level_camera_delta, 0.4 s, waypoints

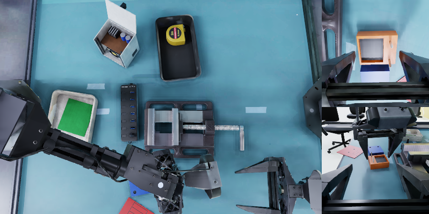R 173 697 -47, -100 3 1, 1 -1 100, 70. L -9 767 -32, 0 100 0, 18 0 -98, 69. Camera 806, -3 98 22, 100 3 0

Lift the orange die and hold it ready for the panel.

R500500500500500500501 L500519501501499501501
